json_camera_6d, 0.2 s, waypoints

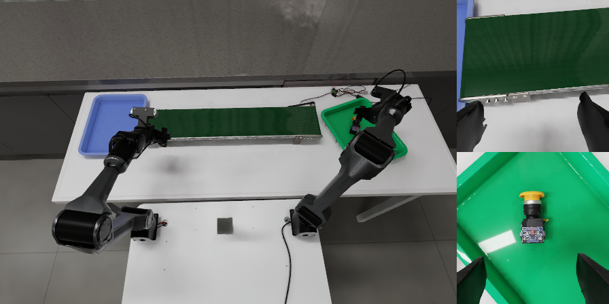R 536 -125 970, 13 8 99, 95 29 -15, 69. L -261 -69 901, 4 -19 98, 100 5 -4, 69. Camera 946, -1 -46 -89
{"right": {"position": [0.536, -0.125, 0.970], "rotation": [0.296, -0.955, 0.040, 0.947, 0.287, -0.145], "gripper": 0.069}, "left": {"position": [-0.261, -0.069, 0.901], "rotation": [0.042, -0.980, -0.192, 0.998, 0.050, -0.036], "gripper": 0.069}}

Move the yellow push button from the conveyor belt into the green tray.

{"done": true}
